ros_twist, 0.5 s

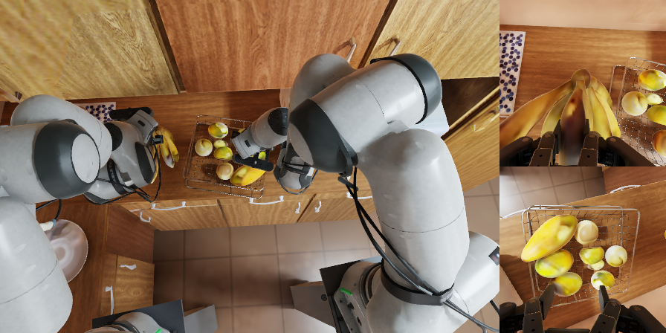R 509 -82 281, 28 21 -94, 35 89 31, 61. L 590 238 277, 39 -5 -92, -10 -100 1, 28. Camera 67 -4 1306, 34 -7 -94, -20 -98 0

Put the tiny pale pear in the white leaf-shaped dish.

right_twist: {linear: {x: 0.019, y: 0.013, z: -0.011}, angular: {x: -0.02, y: -0.04, z: 0.00}}
right_gripper: {position: 0.068}
left_twist: {linear: {x: -0.001, y: -0.001, z: 0.002}, angular: {x: 0.00, y: 0.00, z: 0.00}}
left_gripper: {position: 0.028}
